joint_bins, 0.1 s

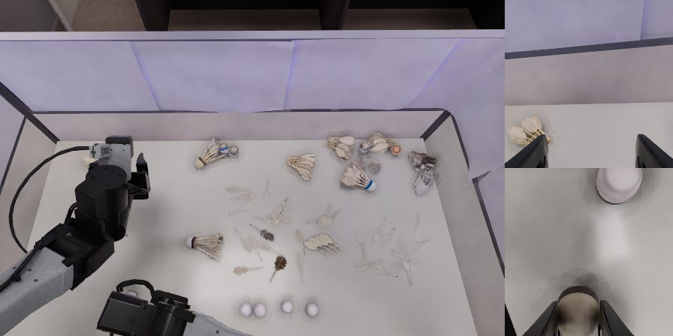R joints 75 146 130 -56 -2 0, 144 177 26, 5 30 -95, 97 -25 -2, 27. L joints -26 94 54 11 -31 -7, 447 245 165, 90 13 -42, 7 -99 -14, 56. Camera 142 -10 763, 43 -1 -90, -1 -100 0

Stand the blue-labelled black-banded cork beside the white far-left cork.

128 130 129 129 128 128 54 129 135 140 111 123 113 144
